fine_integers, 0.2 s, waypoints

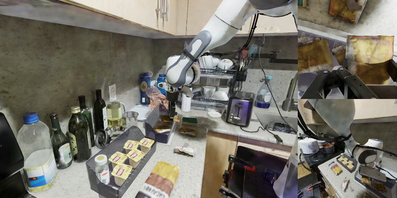R 541 -181 107, 2 -2 -100, -49 87 -3, 65. Camera 200 578 487, 52 -80 -31, -84 -55 1
54131,-18107,10702,-7873,30223,-448,6501

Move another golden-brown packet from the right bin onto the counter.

46333,-18919,8802,-4296,30665,-439,2522
